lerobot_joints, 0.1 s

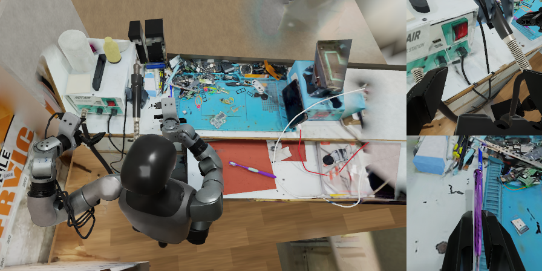R joints -67 -1 34 2 80 52 -68, 331 91 80, 72 31 -62, 36 -93 -6, 8. L joints 60 58 108 -32 -83 63 -46, 156 287 206, 76 -28 -59, -33 -94 1, 82. Camera -58 -142 1021, 32 8 -94, 26 -97 0
{"right_j1.pos": -67.0, "right_j2.pos": -1.4, "right_j3.pos": 34.4, "right_j4.pos": 1.5, "right_j5.pos": 80.4, "right_j6.pos": 51.6, "right_j7.pos": -67.5, "right_grip.pos": 10, "left_j1.pos": 59.8, "left_j2.pos": 57.7, "left_j3.pos": 108.4, "left_j4.pos": -31.9, "left_j5.pos": -82.6, "left_j6.pos": 63.0, "left_j7.pos": -45.8, "left_grip.pos": 100}

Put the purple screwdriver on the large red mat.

{"right_j1.pos": -59.1, "right_j2.pos": -13.6, "right_j3.pos": 33.2, "right_j4.pos": -16.9, "right_j5.pos": 84.7, "right_j6.pos": 57.3, "right_j7.pos": -62.6, "right_grip.pos": 5, "left_j1.pos": 59.8, "left_j2.pos": 57.7, "left_j3.pos": 108.4, "left_j4.pos": -31.9, "left_j5.pos": -82.6, "left_j6.pos": 63.0, "left_j7.pos": -45.8, "left_grip.pos": 100}
